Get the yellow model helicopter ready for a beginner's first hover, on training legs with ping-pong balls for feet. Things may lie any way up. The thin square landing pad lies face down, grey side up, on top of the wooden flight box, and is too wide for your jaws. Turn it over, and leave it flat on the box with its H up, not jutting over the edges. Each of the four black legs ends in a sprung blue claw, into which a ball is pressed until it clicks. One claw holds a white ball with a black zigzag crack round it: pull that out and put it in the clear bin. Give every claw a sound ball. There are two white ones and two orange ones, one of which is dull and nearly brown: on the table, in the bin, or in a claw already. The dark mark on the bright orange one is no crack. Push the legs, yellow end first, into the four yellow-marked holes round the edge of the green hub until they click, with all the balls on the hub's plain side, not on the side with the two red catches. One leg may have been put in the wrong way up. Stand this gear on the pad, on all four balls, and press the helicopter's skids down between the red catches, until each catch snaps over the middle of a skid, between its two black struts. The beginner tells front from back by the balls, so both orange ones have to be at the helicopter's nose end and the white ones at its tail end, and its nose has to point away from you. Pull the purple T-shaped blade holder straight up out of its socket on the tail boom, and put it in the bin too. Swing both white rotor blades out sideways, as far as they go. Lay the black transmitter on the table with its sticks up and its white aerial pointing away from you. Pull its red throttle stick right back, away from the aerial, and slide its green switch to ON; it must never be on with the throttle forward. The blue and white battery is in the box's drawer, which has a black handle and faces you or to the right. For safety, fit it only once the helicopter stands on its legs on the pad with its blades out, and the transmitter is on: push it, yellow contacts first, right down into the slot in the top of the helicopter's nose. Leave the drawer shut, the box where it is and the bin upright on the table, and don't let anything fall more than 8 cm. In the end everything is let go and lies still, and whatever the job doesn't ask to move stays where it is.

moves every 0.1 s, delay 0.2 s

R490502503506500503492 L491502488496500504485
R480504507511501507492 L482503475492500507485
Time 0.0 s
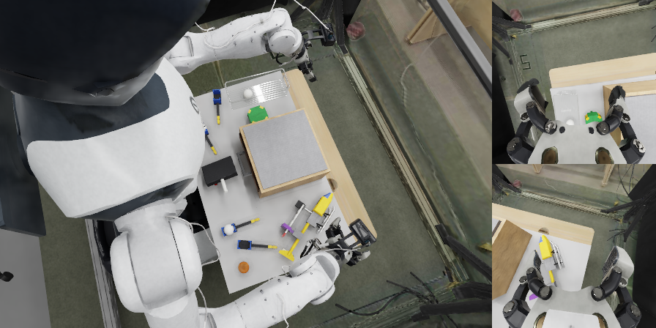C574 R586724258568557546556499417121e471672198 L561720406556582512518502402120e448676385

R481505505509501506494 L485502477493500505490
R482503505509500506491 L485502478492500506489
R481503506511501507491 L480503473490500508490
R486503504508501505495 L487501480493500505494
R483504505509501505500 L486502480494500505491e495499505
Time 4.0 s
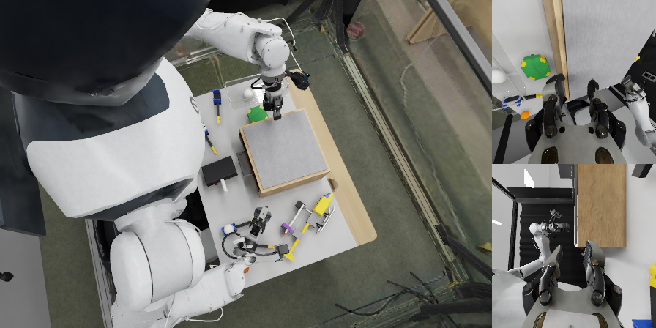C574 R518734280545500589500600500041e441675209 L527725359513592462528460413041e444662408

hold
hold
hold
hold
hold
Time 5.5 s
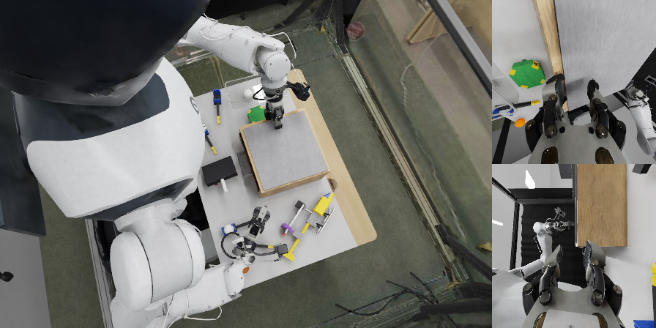C574 R518734280545500589500600501041e440675210 L529734352513592462528460413041e448665403

L504500487
L502500492
L501500494
L502500493
L503500491
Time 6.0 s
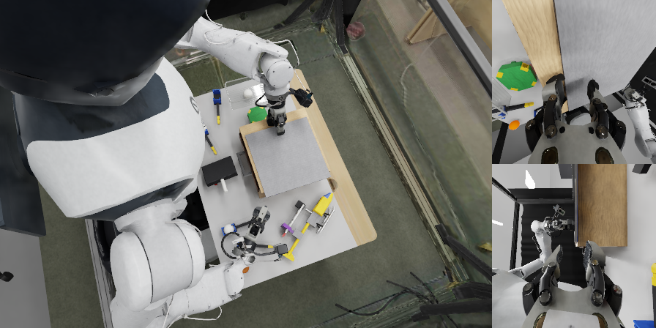C574 R518734280545500589500600501041e440675210 L530734348513592462528460413041e451665401

L503499491
L503499492
L502500495
L501500498
hold
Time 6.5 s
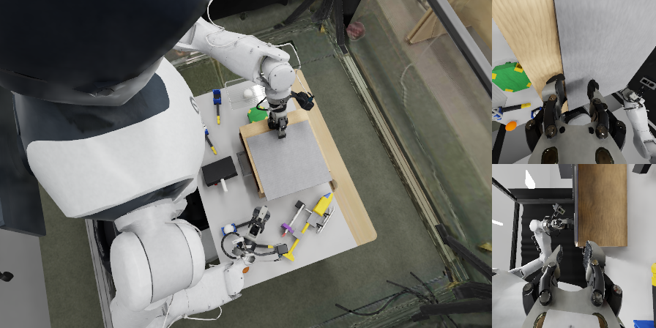C574 R518734280545500589500600501041e440676211 L532734345513592462528460413041e452665401

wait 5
R505502510 L498486505
R509504520500501500500 L496473511
R510502520 L498473513
R508500516 L488483516501500499500
R509499515 L476488519502501498500
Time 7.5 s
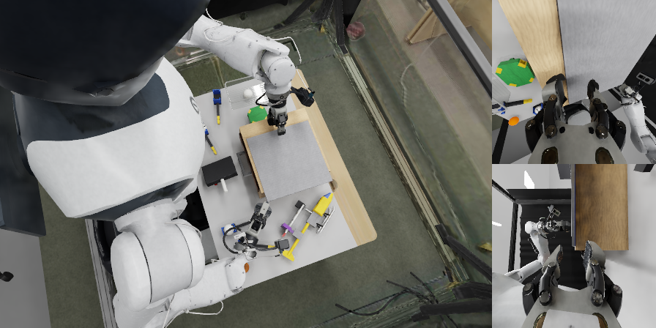C574 R520735285546500589500600500041e441677214 L531726348513592462527460413041e449663404

R508498514e500506513 L475493518502500498500
R505498508e498504510 L473498515503500498500
R503498502 L469501516503501498500
R502499499 L469503517503501498500
L479502511
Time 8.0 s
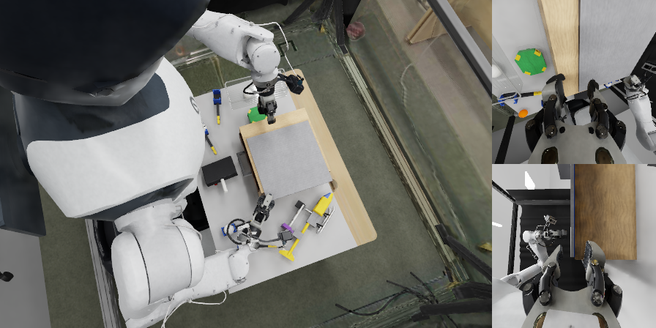C574 R523735290546500589499600500041e441680218 L519723356516593466524463410041e439659411

L482502508502500499500
L484501509
L484502509502500499500
L487501507
Re496501506 L488501505501501499500
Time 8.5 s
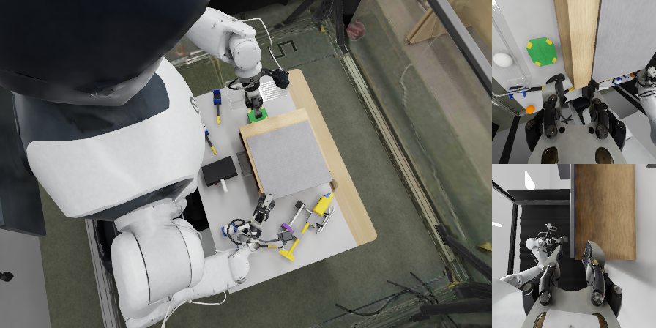C574 R523735290546500589500600500041e441680218 L510724362519593470523466409041e429656416

Re496501506 L491500505
L492501504
L492501504
L492501504501500500500
L492500504
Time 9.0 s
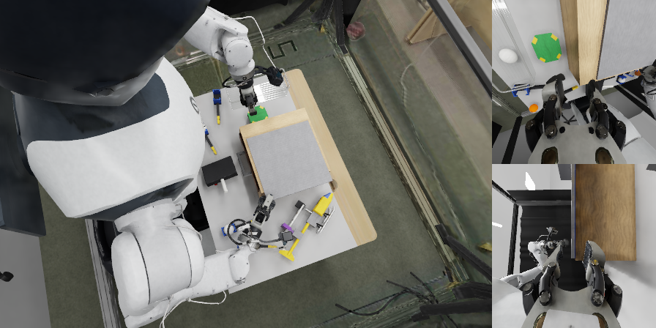C574 R523735290546500589500600501041e441680219 L506724364520593471522467408041e424654418

L495500503
L497500502
hold
hold
hold
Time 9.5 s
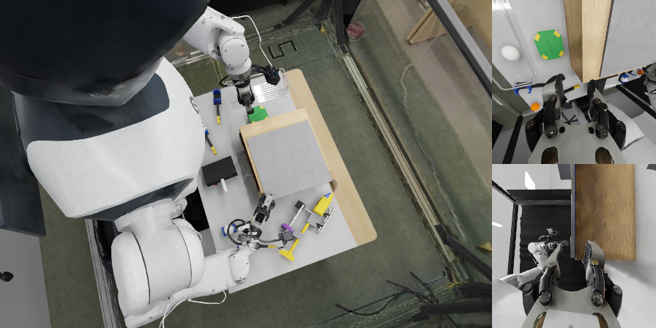C574 R523735290546500589500600500041e441680219 L504724365520594472522467408041e422652418

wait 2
R500500501499500500460
R500500501499500500460
R500499500500501500473
R499500499500501500493
R499501499500500500494
R500501500500500500494
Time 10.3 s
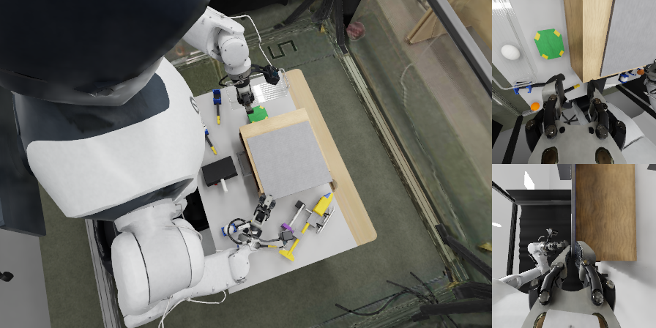C574 R523735290546500589500600500007e440680219 L504724365520594471522467408041e422652418

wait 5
R500485500
R500470500499500499494
R499462499496500490494
R499463499493500484494
R499466499492500483494
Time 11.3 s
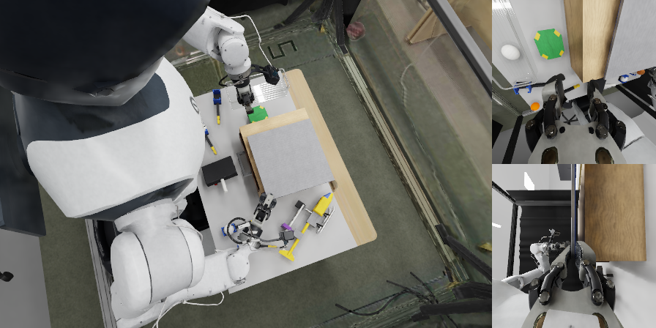C574 R523726290546501589505600497007e436677218 L504724365520594471522467408041e422652418

R500467500492500483494
R500469500492500483494
R500469499492500482494
R500471499492500483494
R501471499492500483494
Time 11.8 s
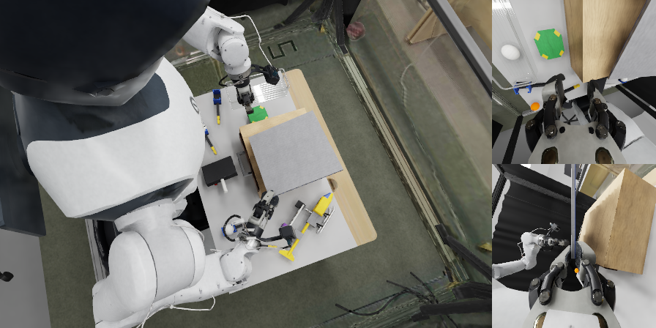C574 R523712290546501589536591481007e428672218 L504724365520594471522467408041e422652418

R501472500492500482494
R500473500492501482494
R500475499492501483494e491493501
R501476499492500483494e494493496
R499479500492499483494
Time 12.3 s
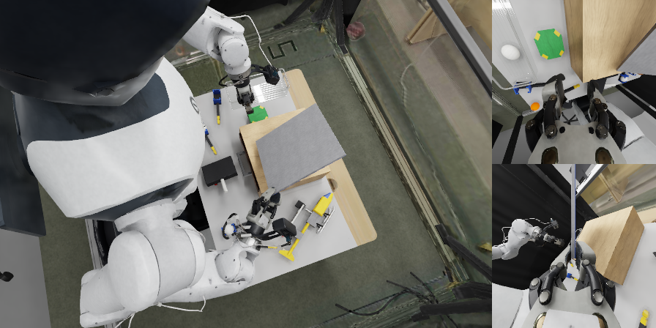C574 R523699290547501588561572467007e422670222 L504724365520594471522467408041e422652418

R500480500492500483494
R500481500492500483494e495495500
R501482499492500483494e497495494
R498486501492499483494
R499487500492500483494
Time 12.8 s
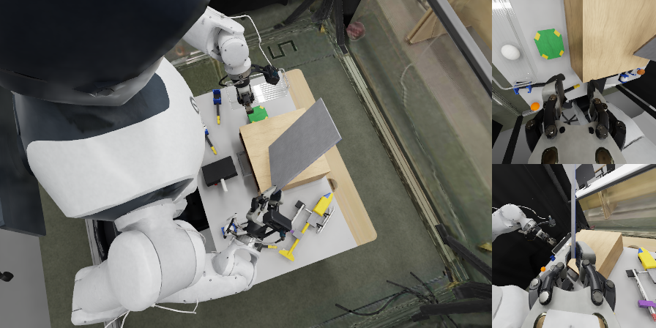C574 R523691290546501589580543458007e420668223 L504724365520594471522467408041e422652418

R502488499492501483494e497497500
R501489500492500483494e499496492
R498494501492499483494
R499495501492499483494
R500497500492500484494e505492474
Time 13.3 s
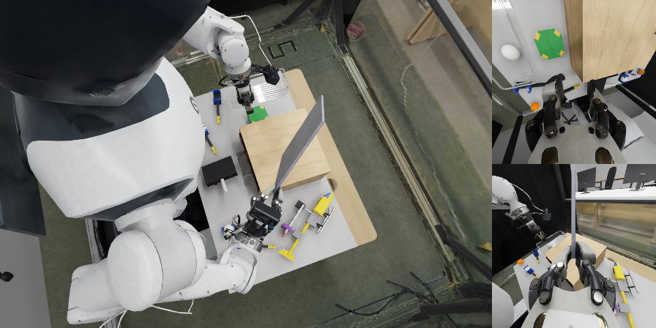C574 R523687290546500589589509455007e419666222 L504724365520594471522467408041e422652418

R500499500492500483494e509489463
R495504503491498484494
R497506502491499484494
R498507501492499484494e507496484
R498509501492499484494e508497484
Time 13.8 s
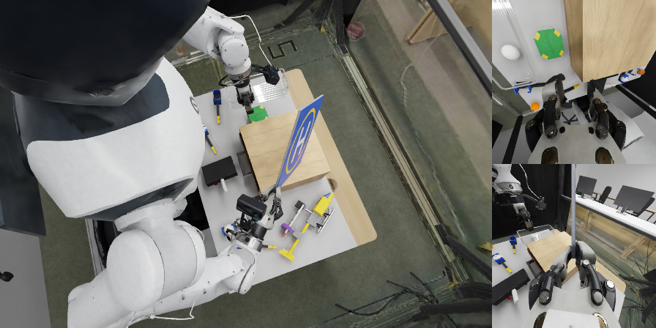C574 R524688290547500589585473455007e421664213 L504724365520594471522467408041e422652418

R497512501491499484494
R498513501491499484494
R499515500492499484494
R500515500492500484494
R500518501492500484494
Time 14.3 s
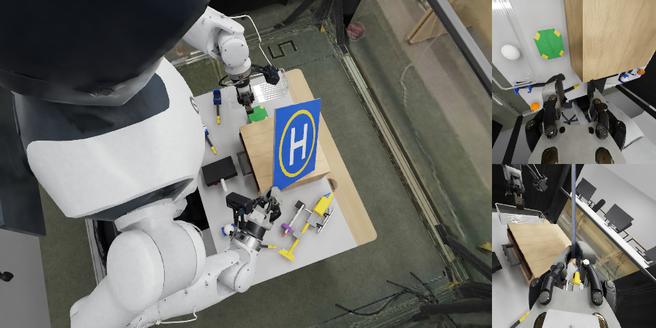C574 R524694289546500589572441463007e425664209 L504724365520594471522467408041e422652418

R500518501492499484494
R500521501491500484494
R501521501492500483494
R500523501492500484494
R501524500492500484494
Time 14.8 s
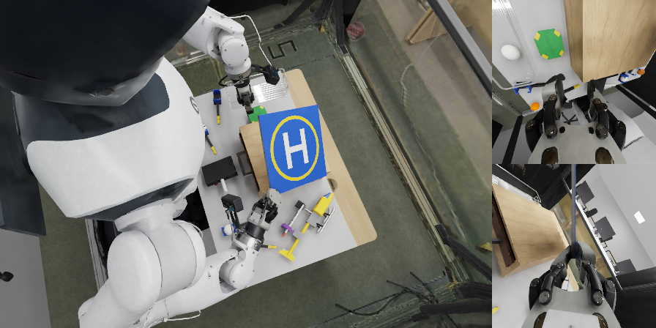C574 R524705289545500589549417475007e428667209 L504724365520594471522467408041e422652418

R501525501492500484494
R502526501492500484494
R501524501493500485494e511509503
R501520500494501488494e511507501
R501517500495500491494
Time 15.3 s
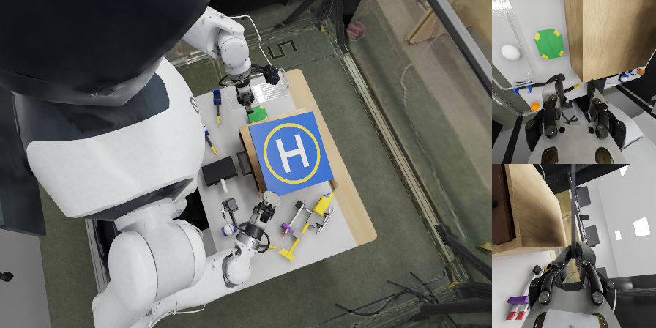C574 R524718289545500589521403489007e432672212 L504724365520594471522467408041e422652418

R501509501497500495494
R502506500498500495494
R502506500498500494494
R502508501498501495494
R502506501498501496494e507501495
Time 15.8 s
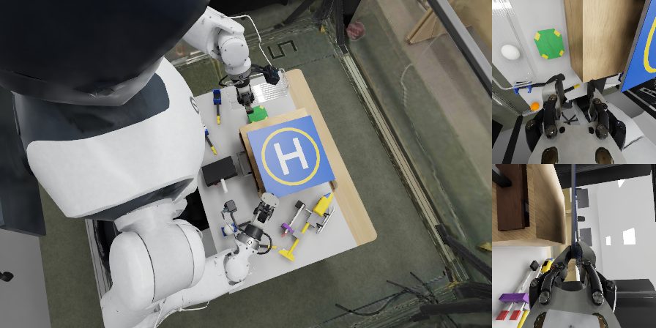C574 R524724289545500590509400496007e436674212 L504724365520594471522467408041e422652418

R501506501498501496494e508500493
R500506500498499496494
R500506500498500496494
R502503500499500497494
hold
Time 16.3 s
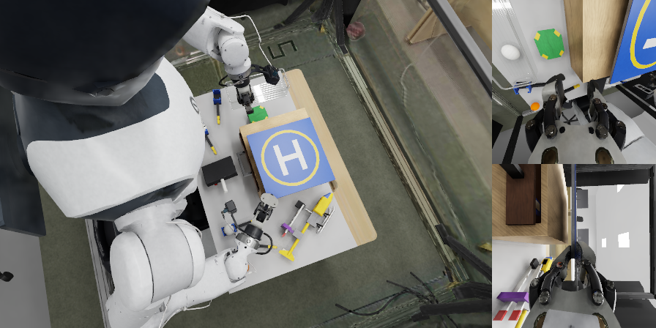C574 R524728289545501589501400500007e438675212 L504724365520594471522467408041e422652418

R502498500
hold
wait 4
R500505501
R499510502
R499512502
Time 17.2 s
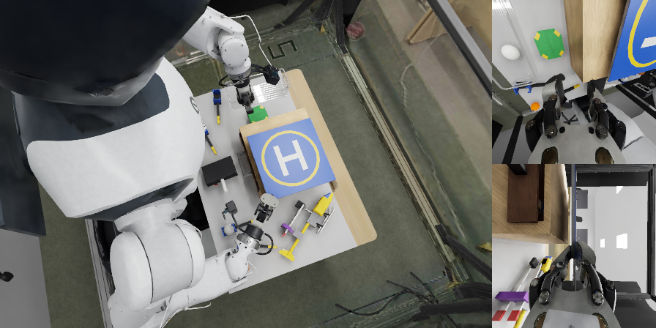C574 R525728289545500589500400500007e439676212 L504724365520594471522467408041e422652418

R499510502
R499509501e508502497
R499507501e508501495
R499508500
R500508500
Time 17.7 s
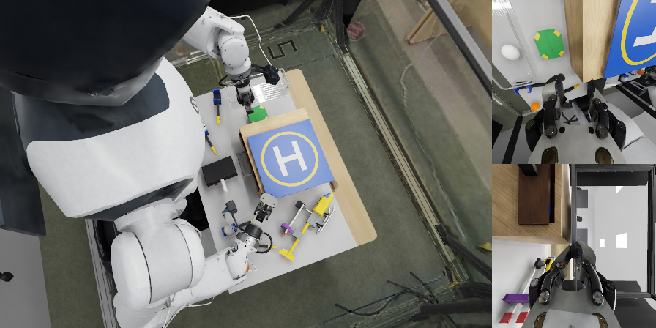C574 R524733290545500589500400500007e442677213 L504724365520594471522467408041e422652418

R500507500
R500503500
hold
hold
hold
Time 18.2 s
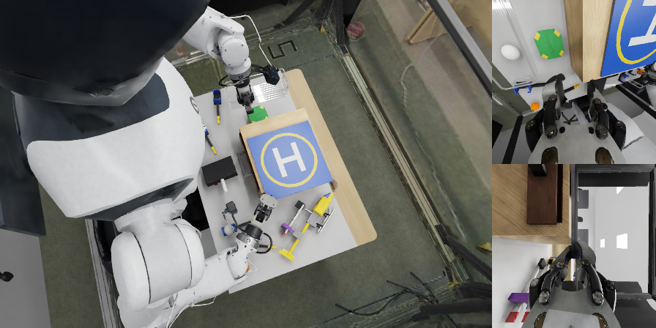C574 R524735290545500589500400500007e443678213 L504724365520594471522467408041e422652418

R500501501500500500528
R500501500500500500528
R500501500500500500521
R499501500500500501505
hold
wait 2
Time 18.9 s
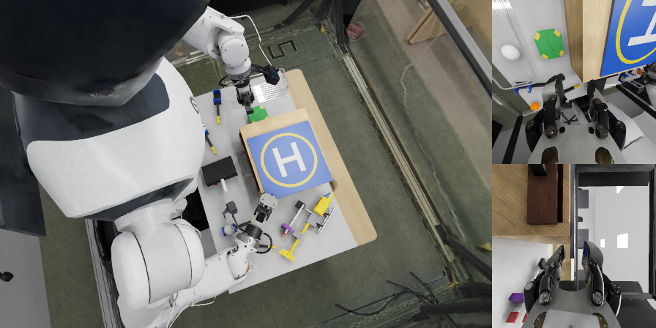C574 R524735290545500589501400500034e443678212 L504724365520594471522467408041e422652418

R493500487
R487499473
R487502472
R497484478492496500500
R506466480486492501500
R510460485485491499500
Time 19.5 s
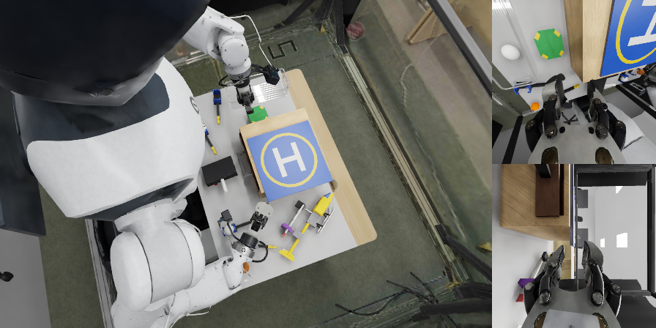C574 R520734281543504590503400504034e442672205 L504724365520594471522467408041e422652418

R506467494484490500500
R505476500484490500500e520471464
R506481503485490499500e528473467
R503490507484489501500
R505493508484489501500
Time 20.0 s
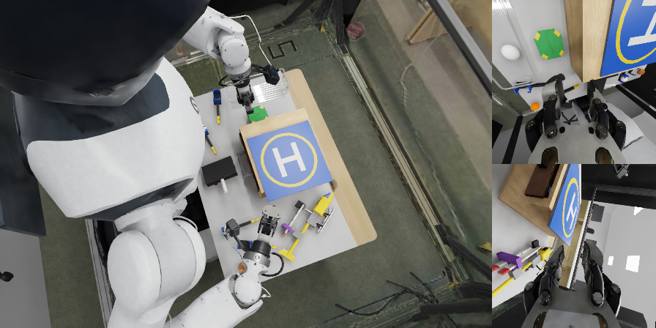C574 R524719278528531591501405532034e447659189 L504724365520594471522467408041e422652418

R508495510485490500500
R510497512485490499500e549486485
R511500514485489499500e557486487
R512503514484488500500
R515503515484490500505
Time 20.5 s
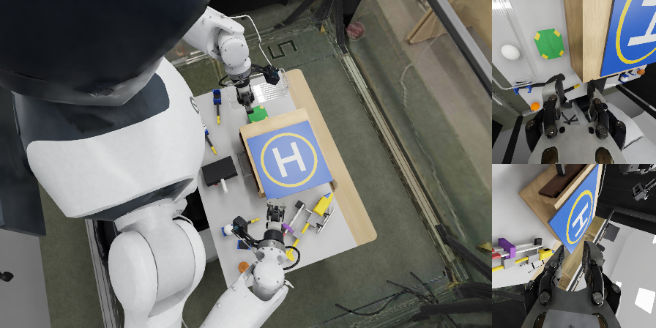C574 R527720282511557581495419558034e465653182 L504724365520594471522467408041e422652418

R519503515485490499505e548506512
R523503516486490499500e550508517
R527505513484490499500
R528503515486491499500
R526501515489493499500
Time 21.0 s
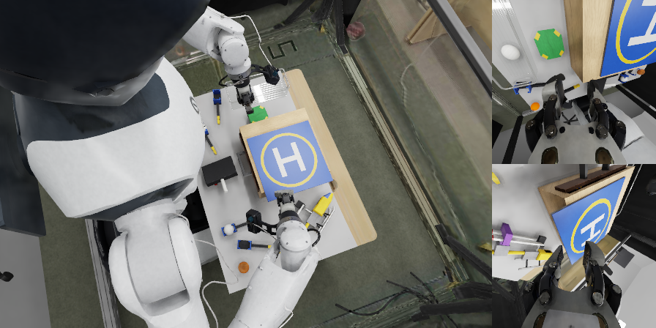C574 R535724288495579561484440578038e489655188 L504724365520594471522467408041e422652418

R522502511492495500500e539493519
R518502506493495500500
R516502504493496499500
R513501505495498499500
R511500503496498500500
